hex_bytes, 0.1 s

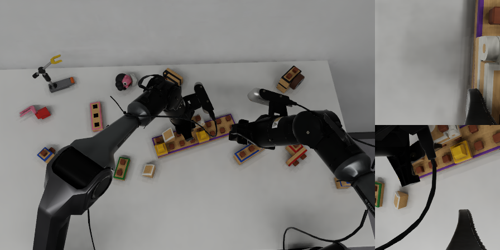R 133 665 286, -43 86 27, 90 44 2, 47. L 3 797 381, 24 97 10, 33 1 -94, 31. Camera 853, 0 90 43, 100 -1 0

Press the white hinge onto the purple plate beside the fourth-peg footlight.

7E880F7DD80382C89C87A800800800800800800CD1
